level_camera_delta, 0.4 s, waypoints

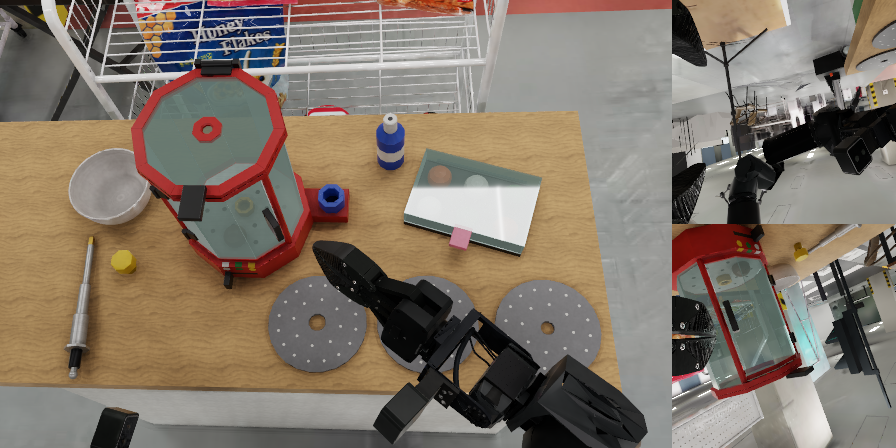R -75 683 291, -77 -4 64, 24 -94 23, 0. L -148 743 -39, 98 9 -17, 5 -98 -20, 90. Camera 851, -8 90 43, 100 9 0

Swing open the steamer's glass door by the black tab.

R487520527516484466501
